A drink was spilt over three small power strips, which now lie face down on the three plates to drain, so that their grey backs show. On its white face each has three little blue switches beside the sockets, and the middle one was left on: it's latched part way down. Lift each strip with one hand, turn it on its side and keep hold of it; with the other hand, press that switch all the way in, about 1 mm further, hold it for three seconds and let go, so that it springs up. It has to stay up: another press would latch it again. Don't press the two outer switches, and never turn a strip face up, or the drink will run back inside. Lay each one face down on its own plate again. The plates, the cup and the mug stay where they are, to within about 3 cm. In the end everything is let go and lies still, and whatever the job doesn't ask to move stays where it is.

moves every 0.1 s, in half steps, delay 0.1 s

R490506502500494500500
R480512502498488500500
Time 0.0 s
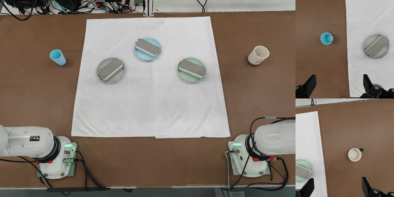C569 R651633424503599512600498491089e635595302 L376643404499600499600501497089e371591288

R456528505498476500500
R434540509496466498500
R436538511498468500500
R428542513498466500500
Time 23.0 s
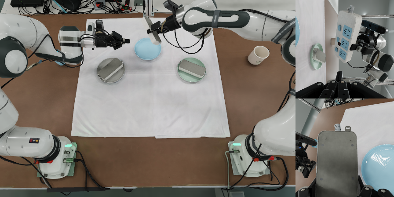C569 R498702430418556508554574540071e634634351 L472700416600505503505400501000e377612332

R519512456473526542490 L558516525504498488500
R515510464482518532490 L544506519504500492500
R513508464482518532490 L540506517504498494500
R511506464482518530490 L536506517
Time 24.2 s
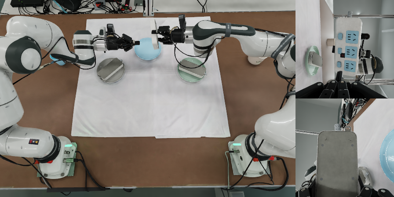C569 R501704428405524522526596507071e654663358 L483706418600500502500400501000e380621339

R505496452490508520490 L520504512
R503494452494504514490 L518502510
R503492452498500508490 L514500512
R503490452 L512498510
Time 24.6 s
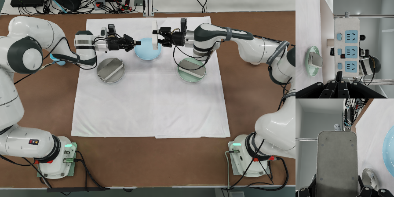C569 R501705428405517527517598500071e656673358 L484707418600500502500400501000e381622340

R501488452 L512498510
R501490450 L510498510
R499494450 L510500508
R497498454 L508500506
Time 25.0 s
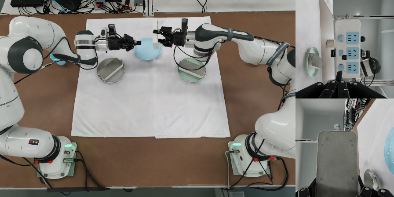C569 R502703427405515528516599500071e657675358 L485707419600500503500400500000e381622340

R495504462 L504500504
R492504476
R494504490
R496502500
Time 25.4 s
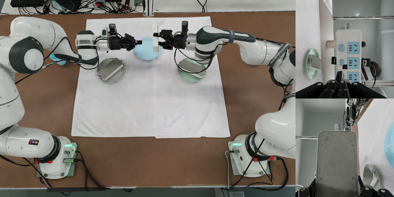C569 R502703422405516526517599501071e659675357 L486707420600499504499400499000e382623340

R498502506
R498500506
R498500506
R498500506
R498500506
R498500506
R498500506
R496500506
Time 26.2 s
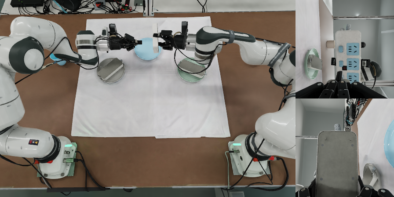C569 R502703422405516526517599501071e659675357 L486707420600499504499400499000e382623340

R496500504
R496500502
R494500500
R494500498
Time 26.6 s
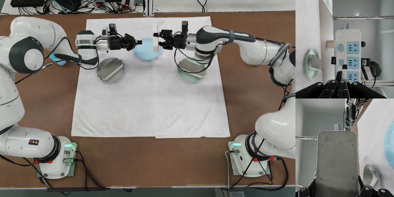C569 R502703423405516526516599500071e659675357 L486707420600499504499400499000e382623340

R496500498
hold
hold
hold
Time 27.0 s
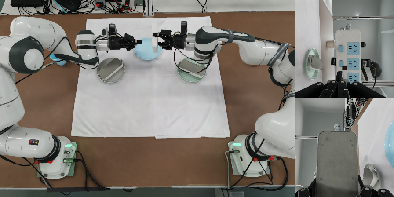C569 R501703422405516526517599501071e658675357 L486707420600499504499400499000e382623341

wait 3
L522502500500504492500
L544502505500506482500
L544502507500506482500
L554508513500504486500
L556512515500502492500
L556506515
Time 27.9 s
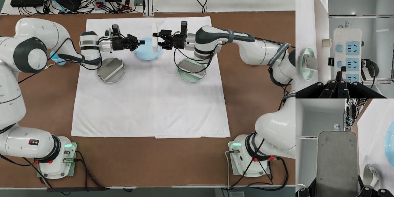C569 R501703423405516526517599501071e658675357 L491707420600494502494400500000e383627343

L550504513
L544504511
L538504511
L534504509
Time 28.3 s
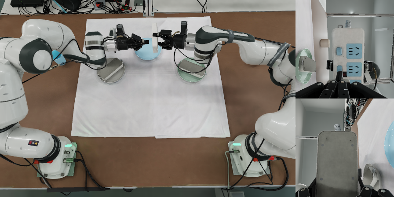C569 R501703423405516526517599501071e658675357 L497707420600492501492400499001e385630345

L532504508
L530504508
L528506508
L528506508
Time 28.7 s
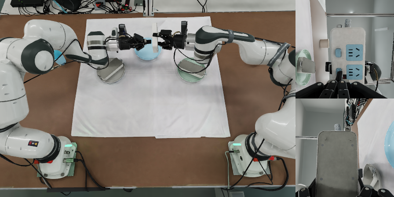C569 R501703423405516526517599501071e658675357 L500706421600492501492400499000e386630345

L524506508
L520506506
L516506506
L514506506
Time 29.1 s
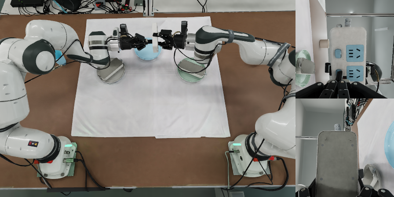C569 R501703423405516526517599501071e658675357 L501706421600492501492400499000e387631345

L514506506
L514506506
L512506506
R498502496 L512504504
R496502494 L508502502
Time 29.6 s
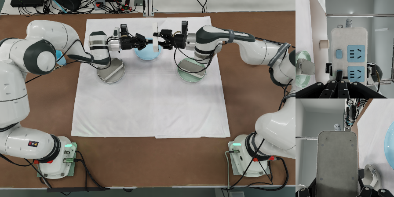C569 R502703423405516526516599500071e659675357 L502707422600492502492400499001e388632345

R496500494 L506500500
R494500492 L504500498
R494500492 L504498498
R494500492 L504498496
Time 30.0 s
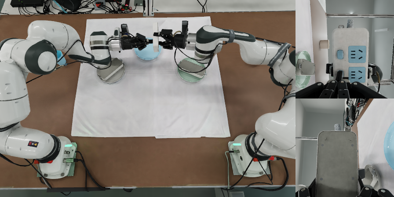C569 R502703423405516526516599500071e659675357 L503707422600492502492400500001e388633346

R494500492 L504498496
R494500492 L504498496
R492500492 L502498498
R492500492 L502498498
R492500492
R492500492
R492500494 L502498498
R492500494 L502498498
R492500494 L502498498
R492500494 L502498498
R492500494 L502498496
R494500494 L502498496
R494500494 L502498496
R494500494 L502498496
R492500494 L502498496
R494500494 L502498496
R494500494 L502498496
R494500494 L502498496
R494500494 L502498496
R494500494 L502498496
R494500494 L502498496
R494500494 L502498496
R494500494 L502498496
R494500494 L502498496
R494500494 L502498496
R494500494 L502498496
R494500494 L502498496
R494500494 L502498498
R494500494 L502498496
R494500494 L502498496
R494500494 L502498496
R494500494 L502498496
R494500494 L484500498
R494500494 L464500497
R494500494 L444502497
R496502498 L432502495
R502502510 L426500489
R508502518 L426500483
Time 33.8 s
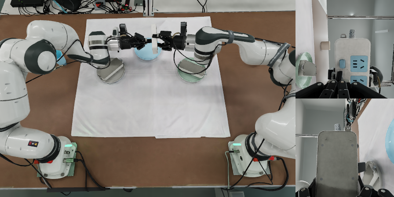C569 R500703420404516524516599501071e658675357 L499708424600492503492400500001e387633346

R514502522 L430498479
R514502522 L436496475502506500500
R512502520 L440494473504506500500
R508502512 L444494473504506502500
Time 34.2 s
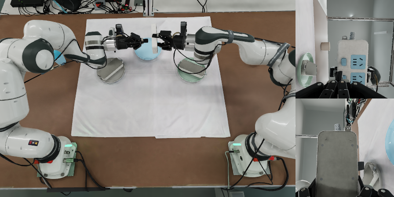C569 R501703421404516525516599501071e658675357 L494709425600491504491400501001e384633346

R504502506 L444494473504506502500
L444492473504506502500
L448492471504506502500
L454492471504506502500
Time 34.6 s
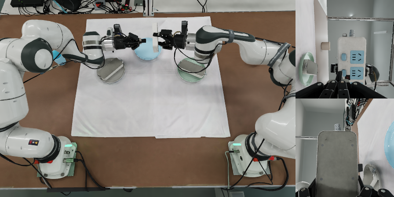C569 R501703423405516526516599500071e659675357 L491709425600491503491400501001e383632346

L458492471504504502500
L462492471504504502500
L464492471504504502500
L464492473504504502500
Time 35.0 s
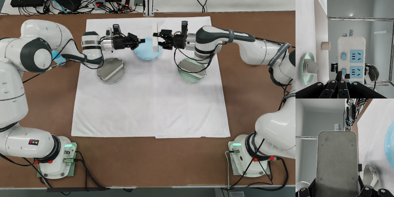C569 R501703423405516526516599500071e659675357 L490709425600491503491400501001e382631346

L466494476
L474498480
L488502486
L500504490
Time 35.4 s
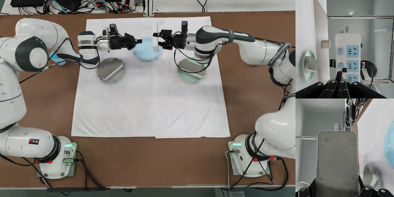C569 R501703423405516526516599500071e659675357 L486708422600492502492400499001e381629345

L506504496
L508504502
L508502504
L508502504
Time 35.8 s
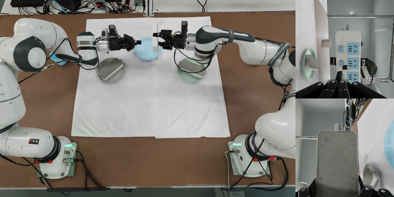C569 R501703423405516526516599500071e658675357 L485708421600492501492400499001e380628344

L508502506
L506502506
L504502508
L502502510
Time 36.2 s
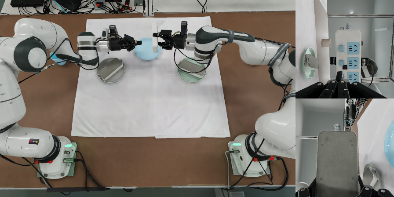C569 R501703423405516526516599500071e658675357 L486708420600492501492400499001e381628344

L502502510
L502504508
L502506506
L502506504
L502506504
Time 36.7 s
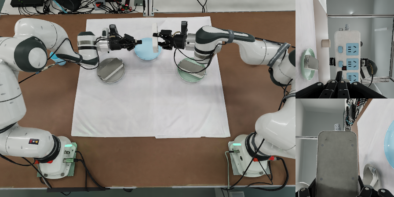C569 R501703423405516526516599500071e658675357 L486708421600492501492400499001e381628344

hold
hold
hold
hold
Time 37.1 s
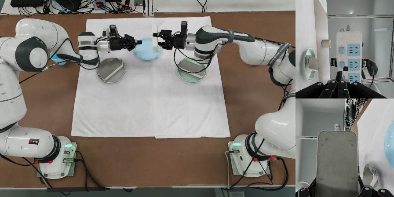C569 R501703423405516526516599500071e658675357 L486709422600492501492400499001e381629345

hold
R500500502502498496490 L488498500
R498500504506494492490 L478500498
R496500510512488480490 L450502499
R492502518518480470490 L424502497
R490502534525476460490 L414502493
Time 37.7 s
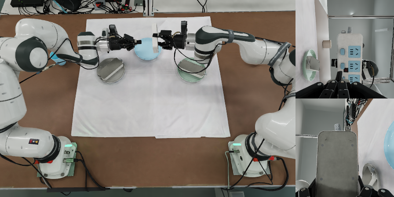C569 R501704422404517524519598503071e658671357 L484709423600493502493400499001e380629345

R485498548527474452490 L412498485
R483496558529474448490 L432494481
R481496562529474448490 L454492477
R481500564529476450490 L474488474
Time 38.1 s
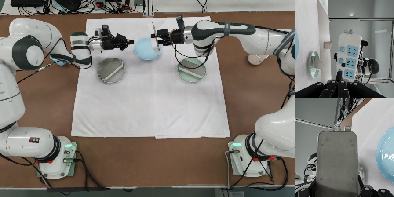C569 R499707425407533513535592519071e650654357 L474711425600492503493400499001e376629346

R481504564529476452490 L486488474
R483516562529474454490 L488486474
R485524560529474456490 L488486474
R485532556527474458490 L488486474
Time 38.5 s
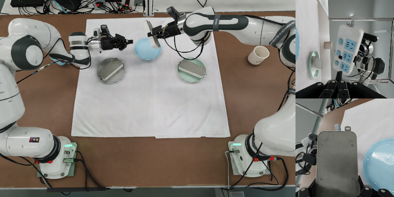C569 R497710431416554507552576538071e635639354 L473711424600492503492400499001e375629346

R485536554527474460490 L488488478
R487540550527474460490 L488490486
R487542546527474460490 L490494492
R489544542527474460490 L494498498
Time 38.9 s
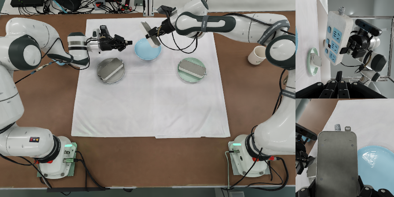C569 R496718437429570505561557555071e621639353 L472709422600492501492400500001e375627344

R489544538525474460490
R487544536525472460490 L502504502
R488548534525472460490 L504504502
R486552532525472462490 L504504502
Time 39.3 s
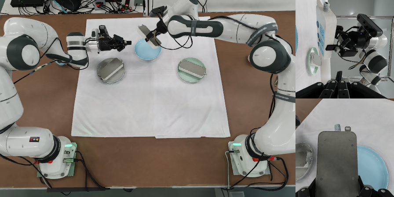C569 R496726440446584507562535570071e610641351 L471709421600493501493400500001e374626344

R484560530525472462490 L504504502
R486564526523472464490 L504504502
R488564524523472464490 L504504504
R488562522520476470490 L504504504
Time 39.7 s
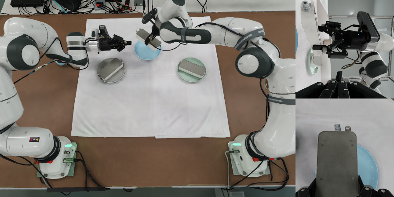C569 R496734441463592512558513581071e601646349 L471709421600493501493400499001e374626344

R490562520516478476490 L504504504
R492560518510484484490 L504504504
R494558516506488490490 L504502504
R496542516504492496490 L504500504
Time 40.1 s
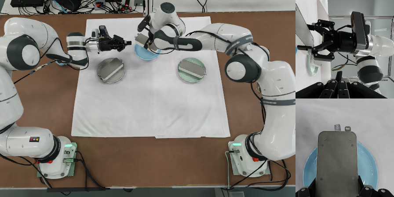C569 R495743442473595517552500585071e594652348 L471710421600492501492400499001e374626344

R496536516502492498490 L502500504
R494530516502494500490 L502498506
R492520516502494500490 L502498504
R490520514502494500490
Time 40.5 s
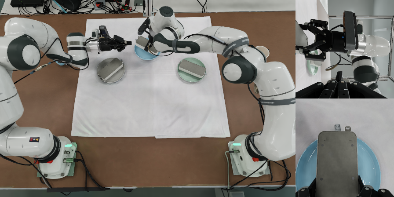C569 R496749442475595516552499586071e593655349 L471710421600492501492400499001e375627344

R488518514504494500490
R488520512504494500490
R488522512504494502490
R488522512502494502490
